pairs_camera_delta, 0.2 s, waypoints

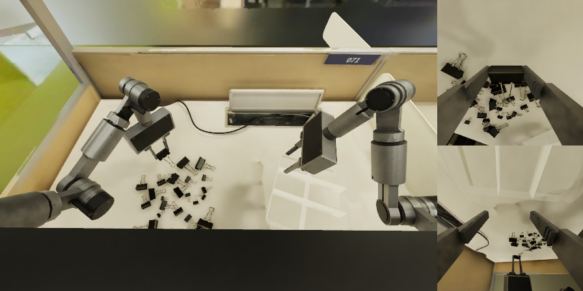R 232 53 629, -29 47 83, -29 78 -55, 65. L -225 27 741, 2 58 82, 69 -60 41, 49. Base. Head 0 54. Camera 695, -1 -58 -82

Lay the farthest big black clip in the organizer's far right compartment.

R: position x=-18 y=-12 z=-10 grip=-1 | L: position x=+17 y=-5 z=-14 rotation rx=-0.2 ry=+0.2 rz=+0.4 grip=-42 | base forward=+0 left=+0 turn_left=+0.0
